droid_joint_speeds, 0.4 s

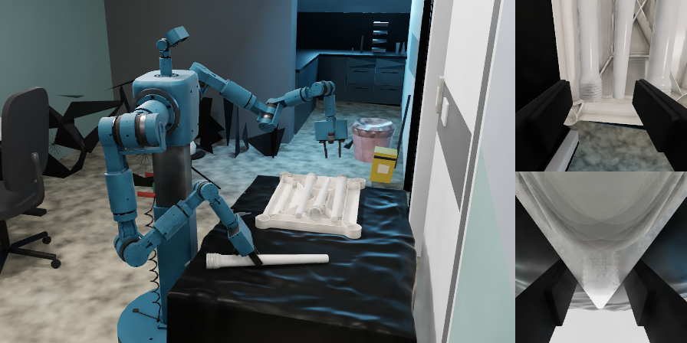R joints 96 -85 53 121 -6 -94 25, 365 -312 26, 51 10 -85, -20 98 0, 35. L joints -146 -77 129 -74 -48 101 62, 637 343 194, 11 -19 -98, -98 13 -13, 52. Camera 514 -1777 881, -9 93 -34, 99 10 0

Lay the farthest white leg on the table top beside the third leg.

[0.08, -0.04, 0.01, 0.02, 0.02, -0.11, -0.02, 1.00, -0.01, 0.00, 0.00, 0.01, 0.01, -0.01, 0.00, 0.27]
